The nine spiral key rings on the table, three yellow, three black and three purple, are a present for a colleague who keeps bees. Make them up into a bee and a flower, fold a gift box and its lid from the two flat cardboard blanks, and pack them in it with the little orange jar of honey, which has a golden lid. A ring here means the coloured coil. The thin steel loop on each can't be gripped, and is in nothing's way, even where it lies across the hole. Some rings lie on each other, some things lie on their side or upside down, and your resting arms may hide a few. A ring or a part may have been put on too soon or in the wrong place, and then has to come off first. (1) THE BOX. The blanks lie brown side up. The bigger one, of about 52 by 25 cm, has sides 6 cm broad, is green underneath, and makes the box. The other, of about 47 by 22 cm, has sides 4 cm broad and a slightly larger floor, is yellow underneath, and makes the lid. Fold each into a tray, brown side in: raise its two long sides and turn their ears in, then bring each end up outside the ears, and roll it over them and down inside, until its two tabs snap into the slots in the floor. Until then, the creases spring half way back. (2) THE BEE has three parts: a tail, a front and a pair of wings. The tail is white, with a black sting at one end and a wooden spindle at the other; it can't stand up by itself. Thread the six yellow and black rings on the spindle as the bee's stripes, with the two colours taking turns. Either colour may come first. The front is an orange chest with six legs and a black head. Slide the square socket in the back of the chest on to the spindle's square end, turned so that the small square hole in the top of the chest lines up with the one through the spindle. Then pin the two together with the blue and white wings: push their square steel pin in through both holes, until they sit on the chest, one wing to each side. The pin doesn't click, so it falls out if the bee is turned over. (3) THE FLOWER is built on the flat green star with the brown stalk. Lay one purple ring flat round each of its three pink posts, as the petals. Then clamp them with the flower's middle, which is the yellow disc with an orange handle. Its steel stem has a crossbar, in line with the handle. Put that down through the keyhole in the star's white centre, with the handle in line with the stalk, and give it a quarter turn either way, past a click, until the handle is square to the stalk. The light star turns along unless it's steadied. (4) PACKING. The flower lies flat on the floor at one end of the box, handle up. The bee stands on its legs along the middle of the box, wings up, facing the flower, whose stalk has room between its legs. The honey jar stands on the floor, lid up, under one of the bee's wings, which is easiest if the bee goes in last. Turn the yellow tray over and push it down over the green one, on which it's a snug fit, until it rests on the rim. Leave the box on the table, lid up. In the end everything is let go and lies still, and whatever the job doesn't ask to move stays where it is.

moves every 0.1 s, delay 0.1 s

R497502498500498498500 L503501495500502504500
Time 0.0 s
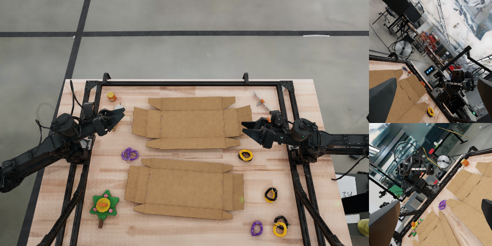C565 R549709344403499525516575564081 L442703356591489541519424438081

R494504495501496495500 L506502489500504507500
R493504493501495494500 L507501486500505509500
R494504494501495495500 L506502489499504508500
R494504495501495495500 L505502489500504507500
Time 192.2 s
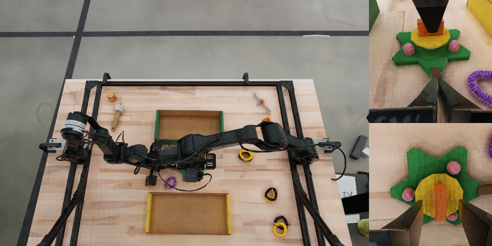C565 R503752318500600500400500503034 L484757318588546489488499401000

R500505500500500500493 L500504500
R500506500 L499504500
R500505500 L499504499
R500505500 L499505500
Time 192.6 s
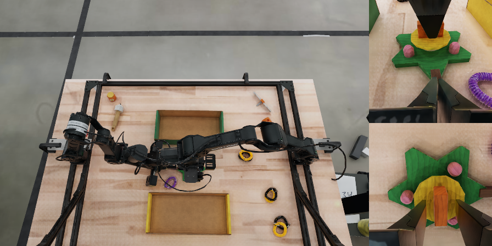C565 R503754318500600500400500503028 L484757318589545489488499401000

R501503500500500500472 L498504500
R501502500500500500472 L498504500
R501501500500500500484 L497504500
R500500500500500500489 L497504500
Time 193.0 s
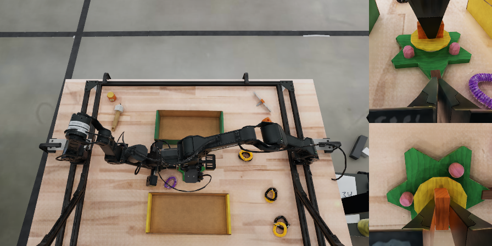C565 R503755318500600500400500503012 L485757318589545489488499401000

R500500500500500500489 L498504500
R500500500500500500489 L498504500
L497504500
L497504500
L498504500
L498504500
L497504500
L497504500
L498503500
L498504500
L497504500
L498503500
L498504500
L497504500
L498503500
R500500500500508500490 L498504500
R500500500500515500490 L497504500
R500500500500519500490 L498503500
R500499500499518500490 L498504500
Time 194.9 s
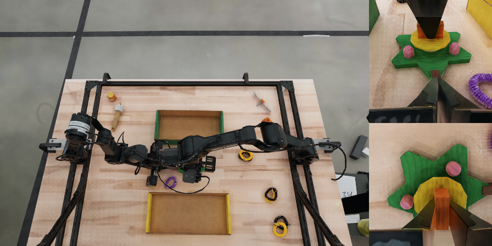C565 R503755318500600500402500519012 L485757318589544489488499401000

R500500500499518500490 L498504500
R499500500500519500490 L498503500
R500500499500519500490 L498503500
R500500500500519500490 L497504500
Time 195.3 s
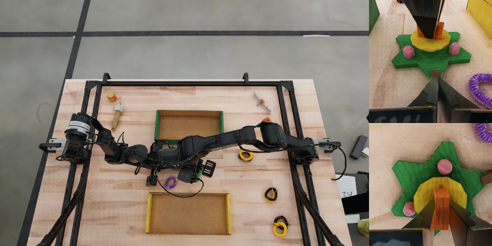C565 R503755318500600500410500544012 L485757318589545489488499401000

R500500500499518500490 L498504500
R500500500499518500490 L498504500
R500500500499519500490 L497504500
R500500501500519500490 L497504500
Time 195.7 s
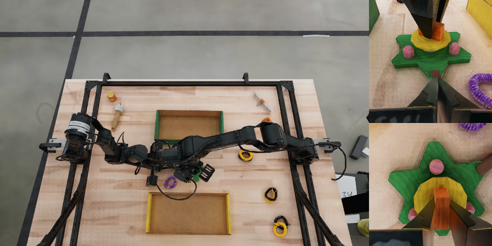C565 R503755318500600500424500565012 L485757318589545489488499401000

R500500500500519500490 L498503500
R499500500500518500490 L498504500
R499499499499518500490 L497504500
R500500500499519500490 L498503500
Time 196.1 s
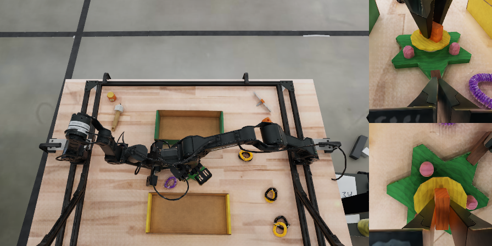C565 R503755318500600500443500582012 L485757318589545489488499401000

R500499500499519500490 L497504500
R500500501500519500490 L497504500
R499500500500519501490 L498504500
R500499500500519500490 L498504500
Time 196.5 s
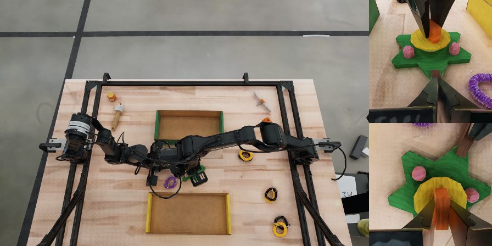C565 R503755318500600500466500594012 L485757318589545489488499401000

R500500500499518500490 L497504500
R500500500499518500490 L497504500
R500500500500519500490 L497504500
R500500500500519500490 L497504500
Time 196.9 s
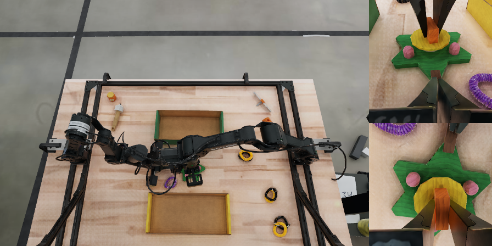C565 R503755318500600500491500600012 L485757318589545489488499401000

R500500500500511500490 L497504500
R499500500500504500490 L497504500
L497504500
L497504500
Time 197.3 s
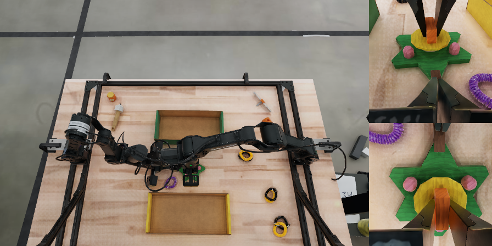C565 R503755318500600500502500600012 L485757318589544489488499401000

L497504500
L497504500
L497504500
L498504500
L498503500
L498503500
L498502500
L499502500
L498503500
L498503500
L498503500
L498503500
L498503500
R501498500 L498503500
R501495500 L498503500
R500492500 L498503500
R500489500 L498503500
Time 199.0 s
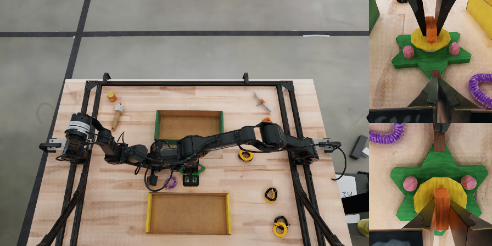C565 R503753318501600500502500600012 L485757318589544489488499401000

R500483500 L498503500
R501478500 L498502500
R501484500 L498503500
R501494500 L498503500
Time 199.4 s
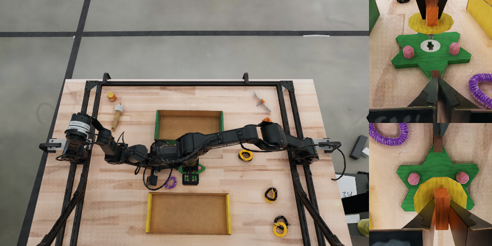C565 R503747318500600500502500600012 L485757318589544489488499401000

L498503500
L498503500
L498503500
L498503500
L498502500
L498503500
L498503500
L498503500
L498503500
L498503500
L498502500
L498503500
L498503500
L498503500
L498503500
L498503500
L494498500500500501530
L490494501500500501530
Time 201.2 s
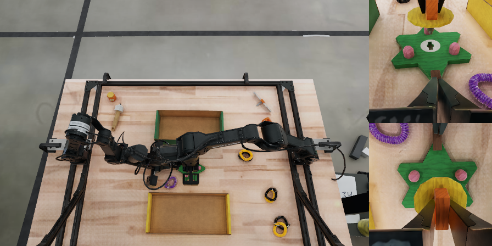C565 R503747318500600500502500600012 L484757318589545489488499401006

L489490501500500501523
L494492501500500500506
L497492500500500499518
L498491500500500500517
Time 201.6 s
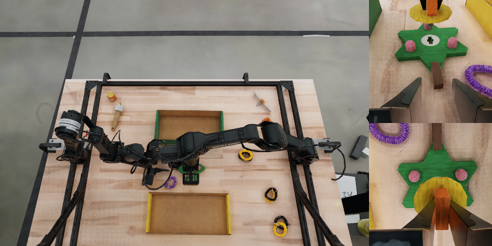C565 R503747318500600500502500600012 L480755318588547489488499401035

L498489500500500500528
L497490501500500500519
L497490500500500499528
L498489500500500499519
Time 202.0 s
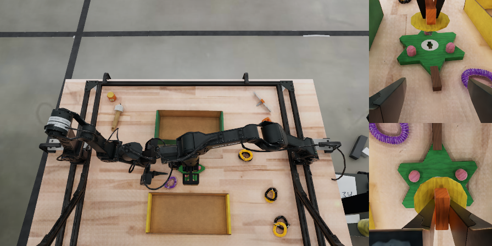C565 R503747318500600500502500600012 L479752318587547489488499401068

L499493500500500499511
L500497500
hold
hold
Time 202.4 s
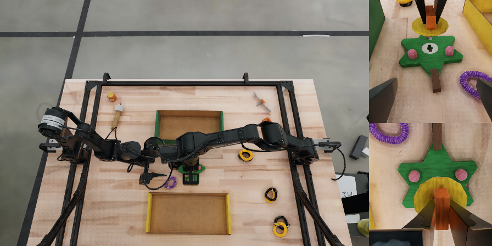C565 R503747318500600500502500600012 L479750318588547489488499401079

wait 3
R501499500
R506497499
R512493498
R519490497
R525488495
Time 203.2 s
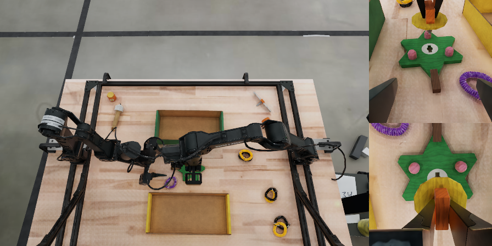C565 R508744317500600500502500600012 L479750318588547489488499401079

R532488495
R537489495
R542490495
R547493496
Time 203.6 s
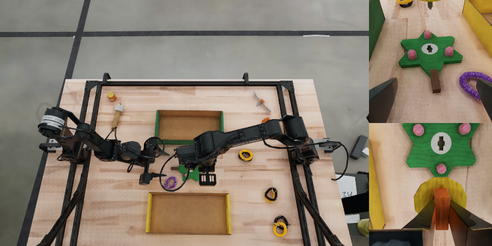C565 R522739315500600500502500600012 L479750318588547489488499401079

R550496498
R551499499
R551503500
R549505501
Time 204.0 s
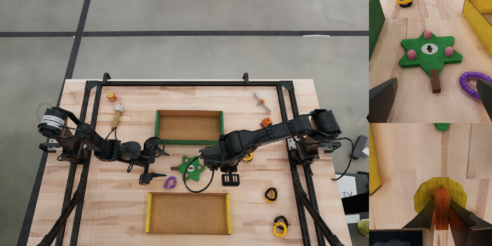C565 R542738315500600500502500600012 L479750318588547489488499401079

R547508501
R543510502
R538511503
R531510503
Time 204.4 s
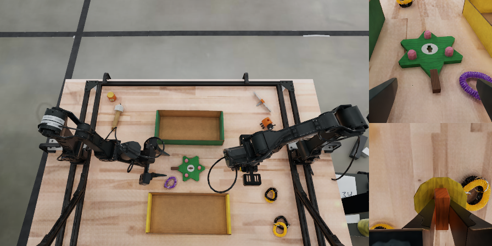C565 R560742316500600500501500600012 L479750318588547489488499401079

R522508502
R513505501
R505502500
hold
